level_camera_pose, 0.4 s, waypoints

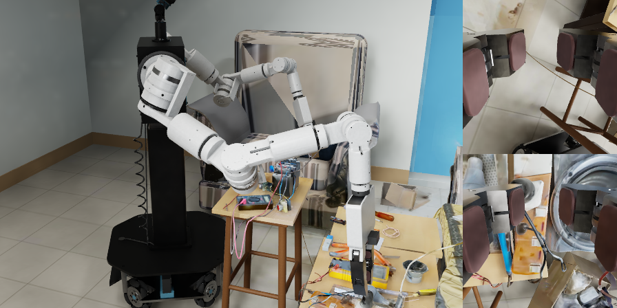R 370 827 1187, 10 99 -6, -49 0 -87, 46. L 387 815 2196, 25 90 -36, 1 -38 -93, 40. Base. Camera 956, 0 34 94, 100 0 0
R592707547510599494451500413046 L597704799525590464501462407040 B500500500

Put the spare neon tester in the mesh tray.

R592707547510599495451500413046 B500500522
